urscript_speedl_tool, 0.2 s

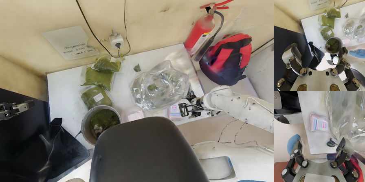R 295 805 126, -34 94 -2, -19 -4 98, 120. L -402 435 86, 1 83 56, 100 -1 0, 120. Camera 951, 0 96 27, 100 0 0

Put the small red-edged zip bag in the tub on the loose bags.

speedl(in_tool([0.049, -0.043, 0.035, 0.24, 0.10, -0.31]), a=5) # right
rq_move(0) # right
speedl(in_tool([0.000, 0.000, 0.000, 0.00, 0.00, 0.00]), a=5) # left
rq_move(0) # left
